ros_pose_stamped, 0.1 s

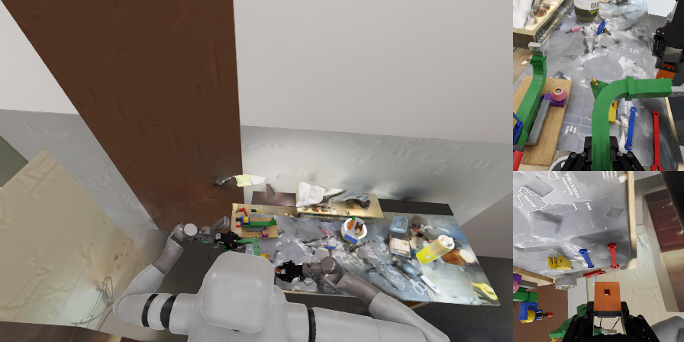R 235 -142 114, 12 74 -66, -97 24 10, 31. L 352 53 129, 11 -87 -48, -98 -17 9, 20. Camera -102 -39 1193, 65 4 -76, 8 -100 2
right_pose: {position: {x: 0.2346, y: -0.1424, z: 0.1138}, orientation: {x: -0.545, y: 0.731, z: 0.286, w: 0.295}}
right_gripper: {position: 0.0306}
left_pose: {position: {x: 0.3519, y: 0.0526, z: 0.1290}, orientation: {x: 0.674, y: -0.534, z: 0.365, w: 0.357}}
left_gripper: {position: 0.0199}

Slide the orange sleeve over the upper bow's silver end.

right_pose: {position: {x: 0.2383, y: -0.1377, z: 0.1185}, orientation: {x: -0.528, y: 0.740, z: 0.297, w: 0.293}}
right_gripper: {position: 0.0167}
left_pose: {position: {x: 0.3632, y: 0.0591, z: 0.1412}, orientation: {x: 0.668, y: -0.549, z: 0.372, w: 0.339}}
left_gripper: {position: 0.0068}
